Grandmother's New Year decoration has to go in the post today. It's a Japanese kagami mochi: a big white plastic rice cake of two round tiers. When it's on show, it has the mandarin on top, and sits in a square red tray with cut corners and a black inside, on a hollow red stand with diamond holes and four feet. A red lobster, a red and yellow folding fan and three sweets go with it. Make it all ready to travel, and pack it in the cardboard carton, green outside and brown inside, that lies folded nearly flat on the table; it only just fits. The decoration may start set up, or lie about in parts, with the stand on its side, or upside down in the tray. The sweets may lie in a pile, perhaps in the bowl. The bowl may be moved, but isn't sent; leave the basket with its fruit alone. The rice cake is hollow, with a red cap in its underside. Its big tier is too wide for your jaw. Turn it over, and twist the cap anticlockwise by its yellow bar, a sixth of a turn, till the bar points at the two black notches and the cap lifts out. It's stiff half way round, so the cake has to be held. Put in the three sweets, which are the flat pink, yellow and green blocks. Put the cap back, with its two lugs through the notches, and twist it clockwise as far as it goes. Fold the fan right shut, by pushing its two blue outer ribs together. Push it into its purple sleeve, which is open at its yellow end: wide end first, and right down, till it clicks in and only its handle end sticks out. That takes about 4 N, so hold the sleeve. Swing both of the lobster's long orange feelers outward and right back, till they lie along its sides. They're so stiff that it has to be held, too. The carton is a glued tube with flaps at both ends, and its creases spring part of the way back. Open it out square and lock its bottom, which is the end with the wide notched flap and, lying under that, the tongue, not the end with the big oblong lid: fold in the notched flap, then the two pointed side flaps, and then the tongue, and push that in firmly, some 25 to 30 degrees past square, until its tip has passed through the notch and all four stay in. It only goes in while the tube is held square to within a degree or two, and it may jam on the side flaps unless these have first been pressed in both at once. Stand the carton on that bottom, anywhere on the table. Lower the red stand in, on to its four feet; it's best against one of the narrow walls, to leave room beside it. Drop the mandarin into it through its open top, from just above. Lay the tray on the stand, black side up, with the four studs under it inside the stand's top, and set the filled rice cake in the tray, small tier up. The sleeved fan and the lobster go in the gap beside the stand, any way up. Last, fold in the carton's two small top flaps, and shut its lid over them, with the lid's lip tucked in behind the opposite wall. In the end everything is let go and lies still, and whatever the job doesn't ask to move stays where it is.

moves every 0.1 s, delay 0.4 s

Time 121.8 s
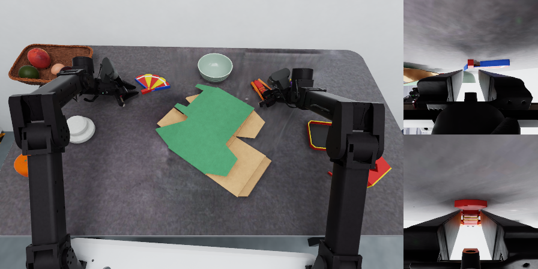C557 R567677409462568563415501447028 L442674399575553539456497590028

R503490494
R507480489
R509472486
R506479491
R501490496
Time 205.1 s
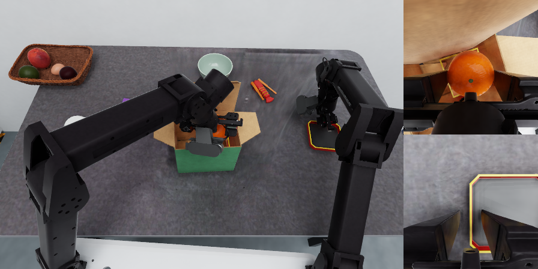C557 R615678372533594493490497401025 L513641344528591531594480473073

R501503500 L500502499
R501503500 L500500499500500500514
R501503500 L499501499500500501513
R501503500 L499501499500500501508
R501503500
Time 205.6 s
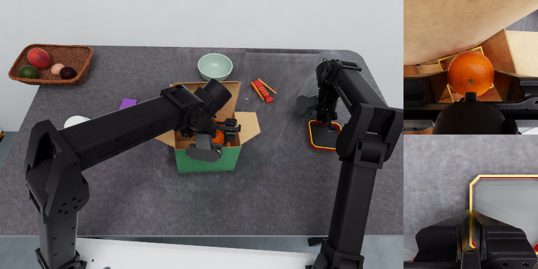C557 R615677373535594495490498401003 L513647344529590532594479473073

R501503500
R501503500
R501503500 L499494499
R501503500 L499488499
R501503500 L500480500
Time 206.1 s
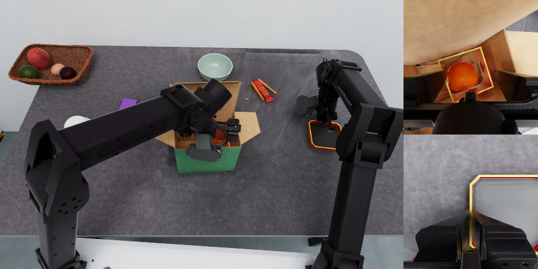C557 R615677373535594495490498401003 L513647344529590532594479473085

R501503500 L500477499
R500496500 L499474499
R500488500 L498474498
R500479486495495502498 L497467496499499499500
R500471470489489502498 L495462493498497497500
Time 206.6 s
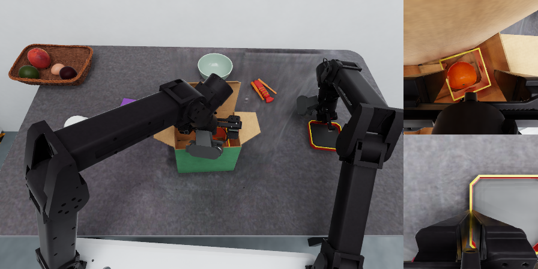C557 R615677373535594495490498401003 L513642345528590532594480473085

R489473452488481499498 L492457490496494494500
R478478442491475497498 L490454488493491492500
R456477451499473491498 L484453488488484488500
R440472465506475486498 L478455487484478485500
R435465482513481484498 L470463491480473484500
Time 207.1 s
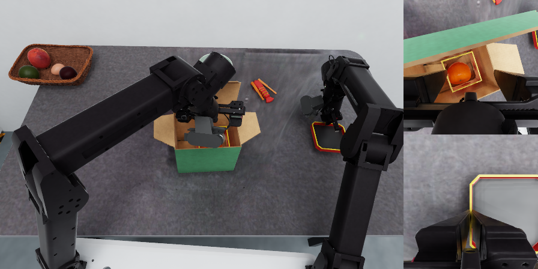C557 R614673366531595490497491400003 L512626344530590533594478474085

R441461491517487485498 L466468496477470483500
R457463490517491487498 L458480506474465484500
R466467484515492490498 L453489512472463485500
R485479489509496493498 L443503522472461486500
R497487497505500496498 L436511529472461487500
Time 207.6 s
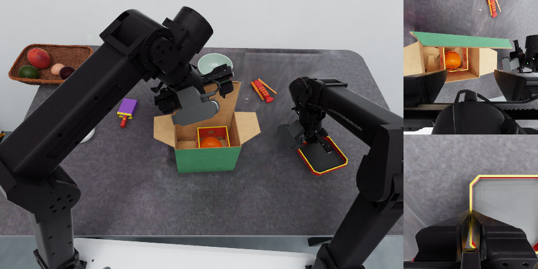C557 R586661345546588509535492407003 L500604340541588526588455515085

R505492501503502497498 L431520533475463489500
R504492500503501497498 L430526532478467490500
R504492500502500497498 L430530528482472492500
R503493501502500497498 L430532525484475493500
R502494500 L431534519487478493500
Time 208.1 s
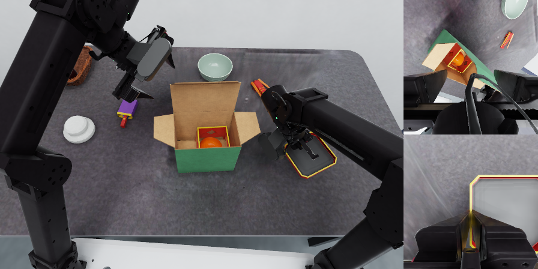C557 R577654341551583522542499409003 L473605350544588518554458573085

R501495500 L431536515488480493500
R500497500 L435536510491483494500
L438537506492486495500
L444536501494489495500
L448536498495490495500
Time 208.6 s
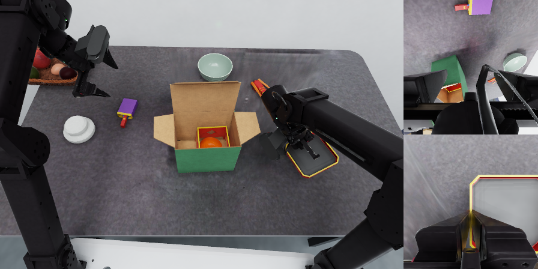C557 R578653341553582523541499409003 L437621361545588515512478597085

L454535495495492496500
L458534493496493496500
L465534491497494496500
L469534490497495496500
L481536492498497496500
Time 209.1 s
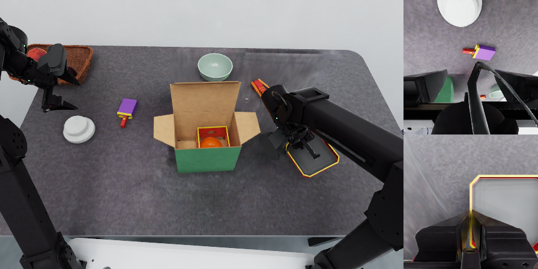C557 R578652341553581524541500409003 L408639361546588514488490599085

L490538494498498496500
L498523498499499497500
L501508501
L502499501
L502498500
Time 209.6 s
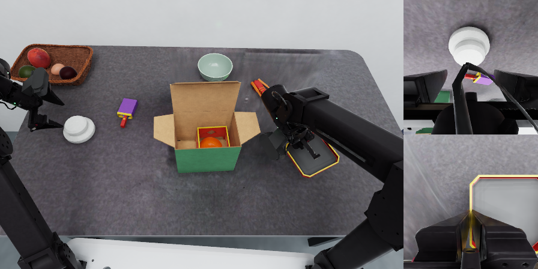C557 R578652341553581524541500409003 L393657355548587512479498598085

L502498500
L502499500
hold
hold
hold
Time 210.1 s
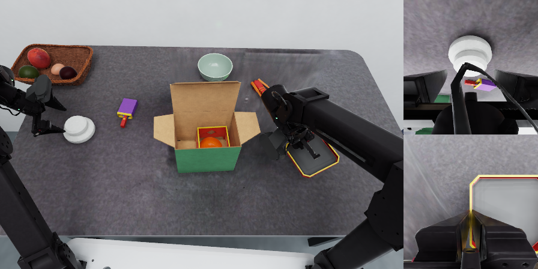C557 R578652341553581524541500409003 L392661355549586512479499598085

hold
L507512501
L513524503
L513524506
L510517508
R506490500 L505510506
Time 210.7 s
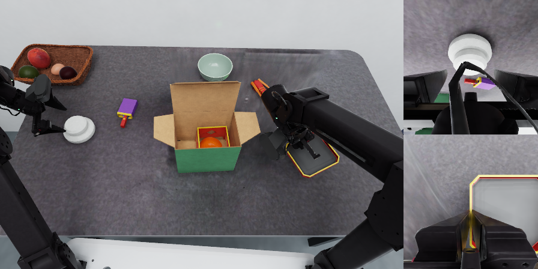C557 R578652341553581524541500409003 L393662355550586512478499598085

R512480500 L503506504
R509468500498497500498 L502503503
R502463499496493500498 L502502502
R483463496493484500498 L502502502500499500460
R469466494490477499498 L501501502500499500460
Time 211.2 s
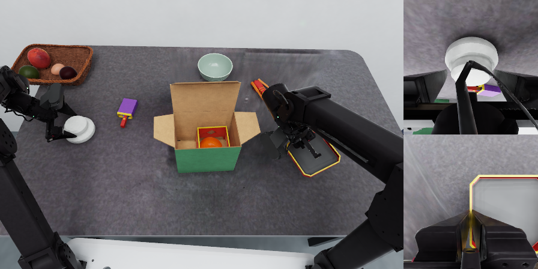C557 R579650341553581524541500409003 L397670356550586512480499598085

R449473493489469499498 L501500502500500500460
R439479494490466499498 L501500502500500500460
R428487493493464499498 L501500501500500500460
R422492493496463499498
R419496492498465501498 L505485501499498502490
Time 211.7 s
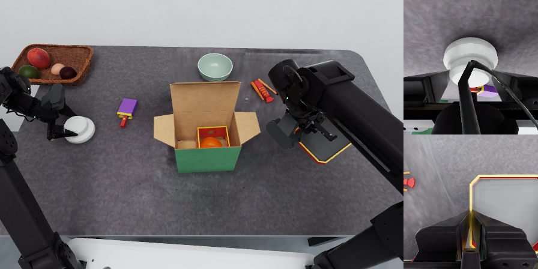C557 R572631341548582531559496419003 L398671356550586512479499598072

R418499493500467502498 L510470501497496503490
R422503493502471503498 L522458498494491506490
R425505494504474504498 L530454496492487508490
R434508498504478504498 L542458489490479512490
R440510501504481504498 L549463482489473514490
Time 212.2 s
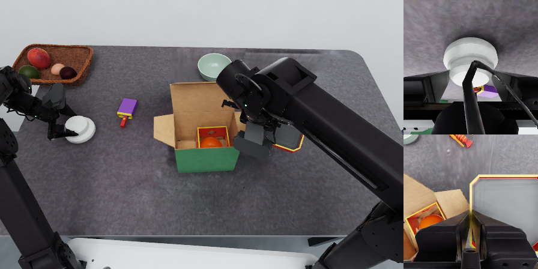C557 R536625337526584547593492465003 L399669356549586511478500598072

R455515512504486504498 L553462476494463516490
R466518521503490504498 L554463472500456517490
R482513518502494502498 L547465469508450513490
R492507509501497501498 L541467469516448508490
R496501502 L528470471521450502490
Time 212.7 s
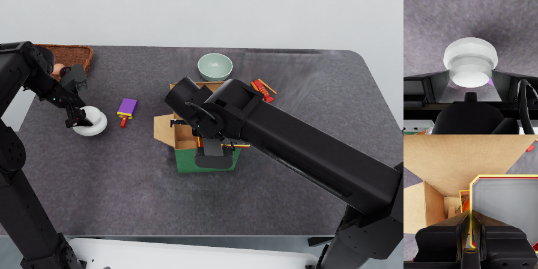C557 R505628334502582557600497500003 L419649351530595509453507588072

R497502501 L521472475524454497490
R497502501 L512475481524460493490
R497502501 L508476485523465490490
R498501501 L504477488522470489490
R499502500 L502478490521474488490
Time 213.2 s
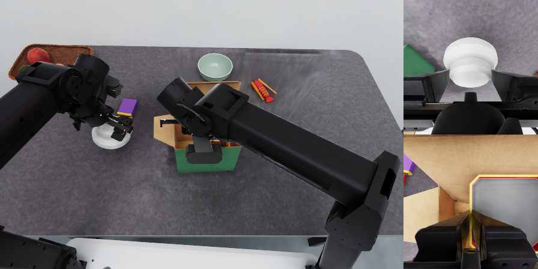C557 R499632339497581559600500506003 L445635331502595531408489538072

L498483498515482493490
L495487506510490497490
L494490509507495500490
L495490508507497501490
L495490508507497501490
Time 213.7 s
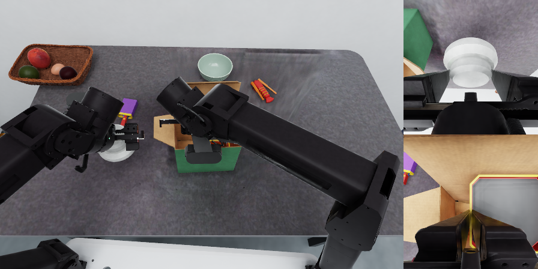C557 R499632339496581559600500507003 L452630321496585553400500493072

L495490508507497501490
L496493506505498501490
L498496504
L499498502
L499499501
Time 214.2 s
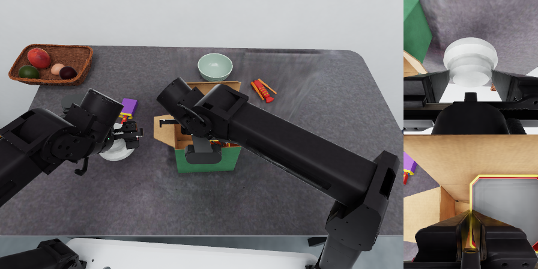C557 R499632339496581559600500507003 L452628321495582556401502489072

hold
hold
hold
hold
R499500501
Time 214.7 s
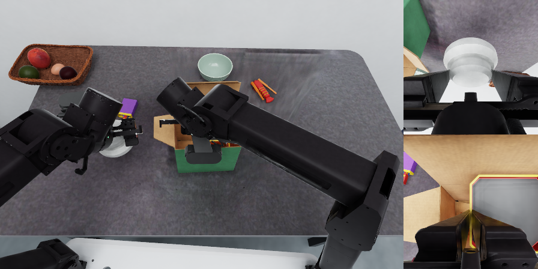C557 R499632339496581559600500507003 L451627322494581559401502487072

hold
R499505501498500499498
R499510501496500499498
R500515500494500499498
R501516500493500499498
R501515500493500499498
R501515499494500499498
R501515499494500499498
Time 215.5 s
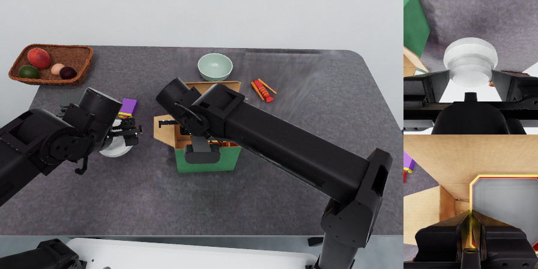C557 R498635339496583556600500507003 L451627323494580559401502487072

R500515500494500499498
R500522500492500498498
R501527500491500498498
R501529500490499498498
R501528499490499498498
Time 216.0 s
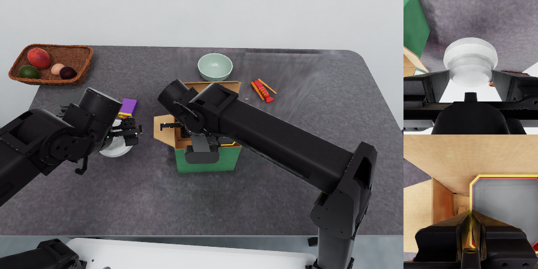C557 R498642339497588548600499507003 L451627323494581559401502487072

R501519499494500499498
R500510499
R500506499
R500507498
R499506500
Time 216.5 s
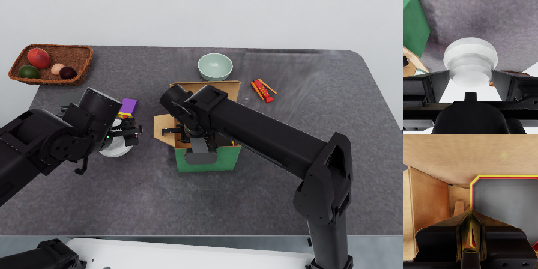C557 R498654339499593536600498508003 L451627323494581559401502487072

R498506503
R500506501
R503506499
R502506496
R502506493
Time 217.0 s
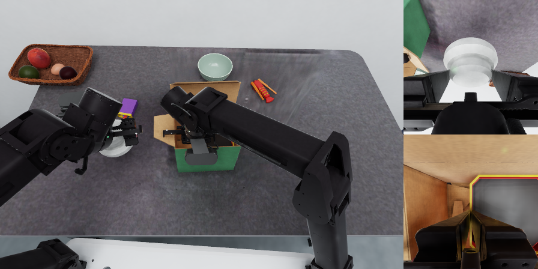C557 R499655339499594535600498508003 L451627323494580559401502487072

R500506495
R498506498
R499506499
R501506499
R501506498
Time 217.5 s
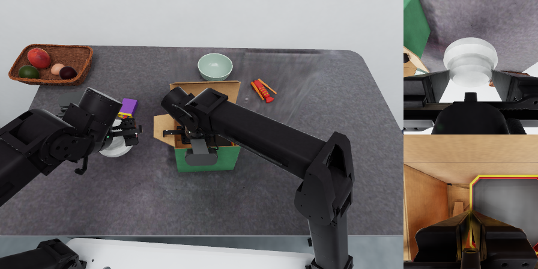C557 R498655339499593537600499508003 L451627323494580559401502487072

R501505498
R501505498
R501506498
R501506498
R501505498
R501505498
R501505498
R501504498
R501504498
R501504498
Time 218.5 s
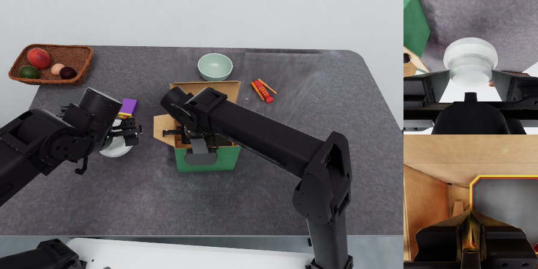C557 R498655339499593536600498508003 L451627323494580559401502487072

R500503499
R501503498
R500503498
R500503498
R500503499
R500503499
R500503499
R500503499
R500502499
R500500500
R500500500499500500514
R500500500499499500512
R501500500500500500508
R504501500
R504500500
R504500500
R504492500
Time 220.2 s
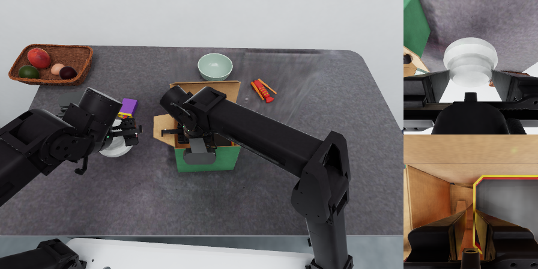C557 R497655339497594535600500508013 L451627323494580559401502487072

R504483500
R504473500501500498500
R500463501503500500500
R499459500505500501500
R500459498505500501500
R505455497504501503500
R511449497503502506500
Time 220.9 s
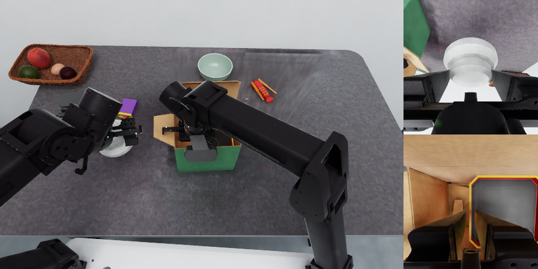C557 R499651340500594534600497507013 L451627323494580559401502487072

R522449497502506511500
R530451497501510514500
R539456498499517520500
R544461498498521525500
R543470504498527530505
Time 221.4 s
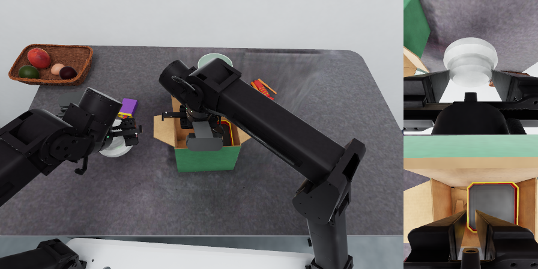C557 R501634339498593538600500506013 L451627323494580559401502487072

R539477509499531534505
R535489517498534537518
R532495524498537539516
R531503534498539540524
R531507540497540541517
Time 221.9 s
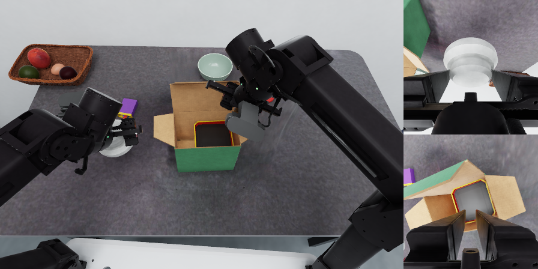C557 R522619340481591537591530472016 L451627323494580559401502487072

R535512546497540542525
R536515549497540543517
R538520551496538543524
R539524551495536542516
R538526548495532539514
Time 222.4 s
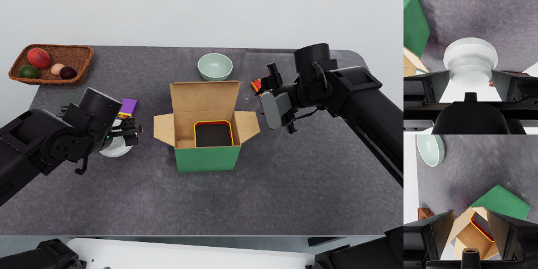C557 R542627354461579547528559425052 L451627323494580559401502487072

R536527546496529536506
R529527542497524532500
R525526539498521528500
R516523536500517523500
R510522536501514519500
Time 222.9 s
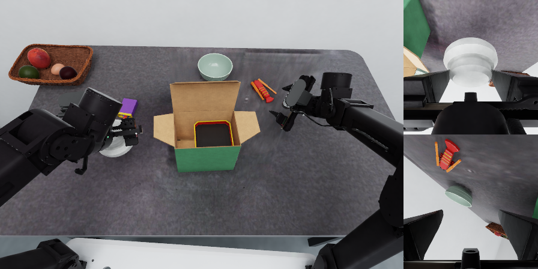C557 R565647375453561564447538424084 L451627323494580559401502487072

R500517537502510514500
R493514536503507510500
R493501525505504505500
R495490514505501502500
R499482510506500500500
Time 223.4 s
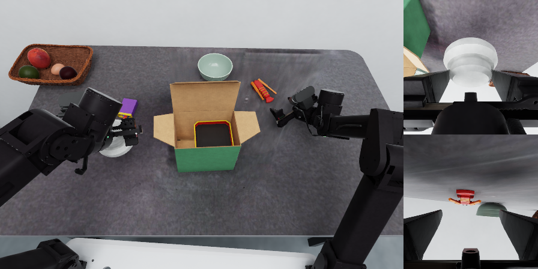C557 R576669390454552572417504444085 L451627323494580559401502487072

R501483509506500500500
R500485508505500500500
R500485507505500500500
R499488505504500500500
R499491503
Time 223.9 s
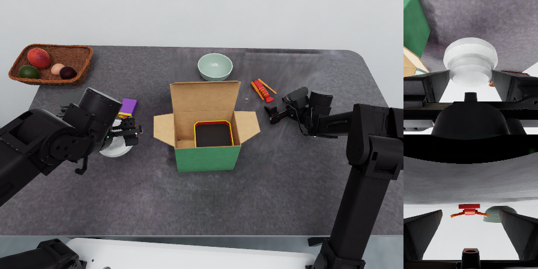C557 R574675396454550573415498448085 L451627323494580559401502487072

R499494502
R499497501
hold
hold
hold
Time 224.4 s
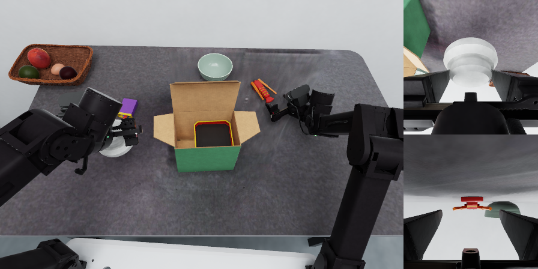C557 R574672397454547575414500448085 L451627323494580559401502487072

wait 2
L506483503500501500490
L513466506501502501490
L533462511503506501490
L548469513504510502490
L568484511504513502490
L578491510506514502490
L584502506507514501490
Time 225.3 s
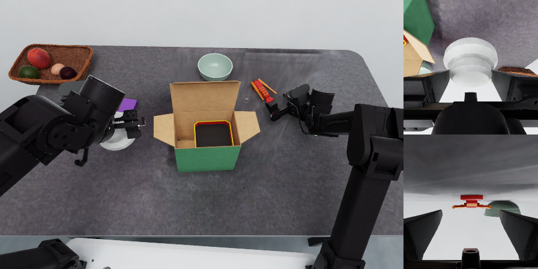C557 R574671397454547575415500448085 L457617326495579561400501491072

L584507504507513499490
L576512503507511499490
L568516505507510498490
L546519516506507499490
L530521527505505499490
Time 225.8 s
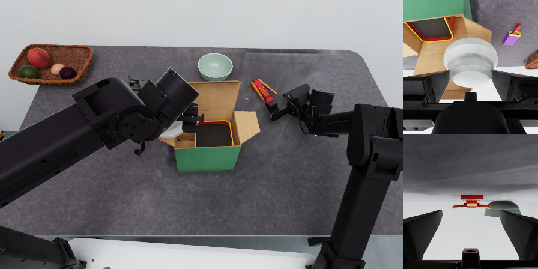C557 R574671397454547575415500448085 L489615329507575566401498513072

L513511521503502499490
L507504508
L504500499
L503500499
L503500499
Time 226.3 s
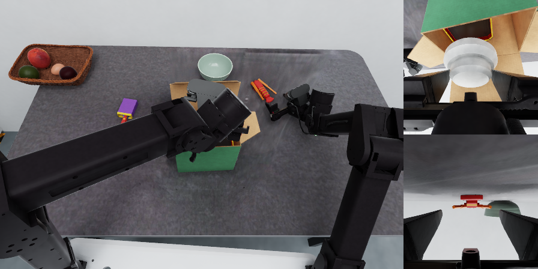C557 R574671397454547575415500448085 L512625335516569570403498524072

L504500499
L503500499
L502500500
hold
hold
hold
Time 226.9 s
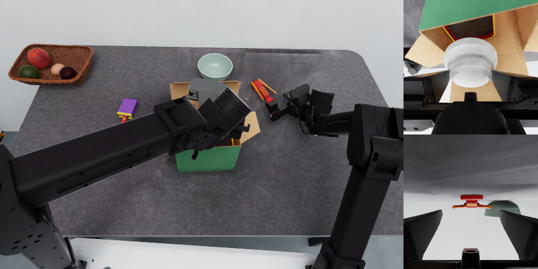C557 R574671397454547575415500448085 L513626336517569571403499525072

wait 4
L500500500
L501500500
L501510501497499501490
L501521502495498502490
L500528501492498502490
L499529501491497502490
L499529502490496502490
L499529502490496502490
L498527502486495502490
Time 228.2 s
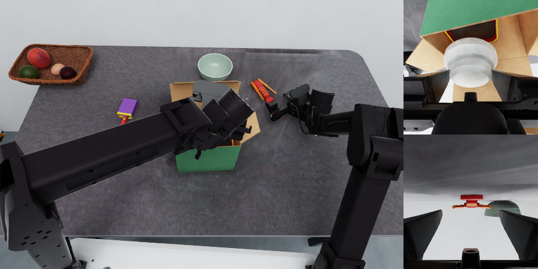C557 R574671397454547575415500448085 L515630336516571568403498525072

L499525503484493503490
L497518501489495502490
L495513497494497502490
L495513496496499502490
L494515496496499502490
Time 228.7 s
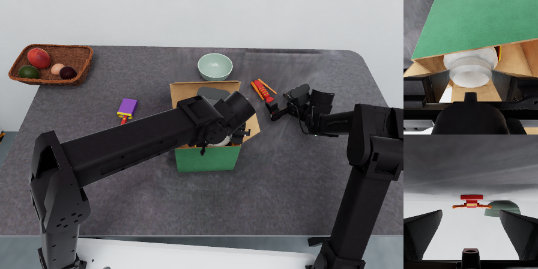C557 R574671397454547575415500448085 L516642338511582556402499520072

L495514496496499502490
L495514496496499502490
L495514496496499502490
L495514496496499502490
L495514496496499502490
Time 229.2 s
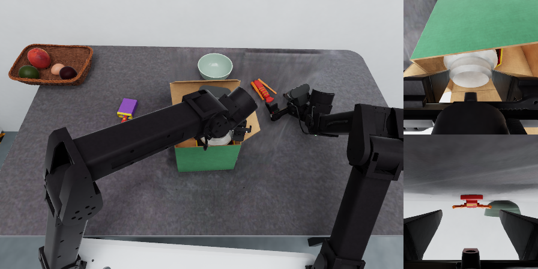C557 R574671397454547575415500448085 L517643339509584553402500518072

L495514496496499502490
L495513496496499502490
L495512495496500503490
L495512495495500503490
L495512495495500503490
L495512495495500503490
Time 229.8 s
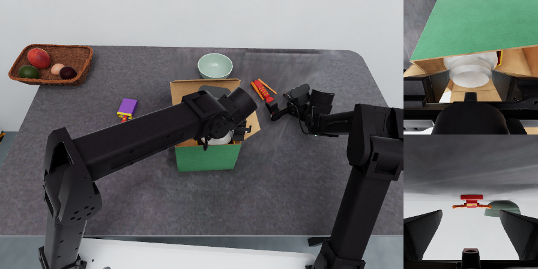C557 R574671397454547575415500448085 L516643339510584554401500517072

L496512495496500503490
L496512494496500503490
L495512495496500502490
L495512495496500502490
L496511495496500503490
L496511495496500503490
L496511495496500502490
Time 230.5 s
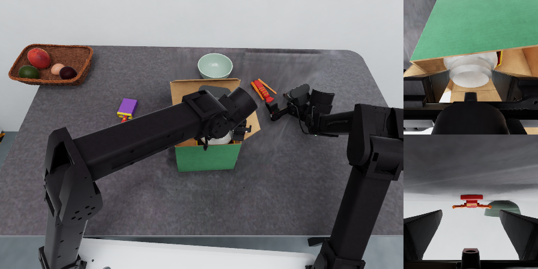C557 R574671397454547575415500448085 L517643339509584554401500517072

L497511495496500502490
L497511495496500502490
L496511495496500502490
L497511495496500502490
L497511495496501503490
